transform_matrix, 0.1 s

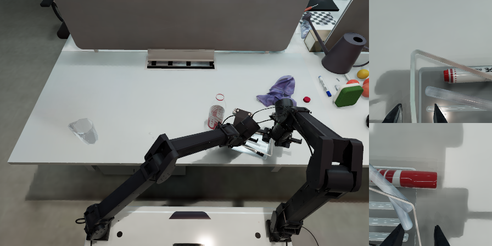R 322 -344 41, 14 -8 -99, -34 -94 3, 27. L 382 -204 33, 63 -24 -74, -37 -93 -2, 28. Camera -123 20 841, 56 0 -83, 1 -100 1
right matrix: 0.931 -0.338 0.142 0.322 -0.329 -0.941 -0.084 -0.344 0.161 0.031 -0.986 0.041; gripper: 0.027
left matrix: 0.680 -0.373 0.631 0.382 -0.291 -0.927 -0.235 -0.204 0.673 -0.023 -0.739 0.033; gripper: 0.028

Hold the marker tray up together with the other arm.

right matrix: 0.930 -0.338 0.143 0.307 -0.333 -0.941 -0.059 -0.344 0.154 0.007 -0.988 0.089; gripper: 0.050
left matrix: 0.675 -0.365 0.642 0.368 -0.279 -0.931 -0.236 -0.189 0.683 -0.020 -0.730 0.088; gripper: 0.050
